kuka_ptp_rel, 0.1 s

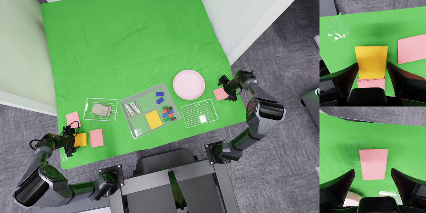R joints -26 116 -69 -1 47 58, 324 -467 32, 1 -1 -100, -99 -10 -1, 95. L joints 36 107 -51 -3 37 -50, 252 473 30, 3 1 -100, 100 -9 3, 75. Camera 142 -2 884, 22 -6 -97, -24 -97 0

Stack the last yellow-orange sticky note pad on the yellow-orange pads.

R: GRIP(95.1)
L: PTP_REL {A1 -5.05, A2 -2.95, A3 1.45, A4 0.01, A5 1.50, A6 -1.67}
L: GRIP(64.9)
